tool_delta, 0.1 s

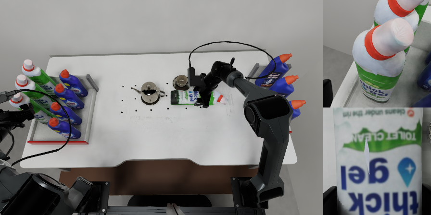R 134 805 414, -35 94 -2, 2 3 100, 68. L -526 609 269, -26 64 72, 94 -1 35, 91. Camera 862, -3 91 41, 100 3 0

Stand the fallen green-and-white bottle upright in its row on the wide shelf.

R505505485497502500459 L500500500500500500501
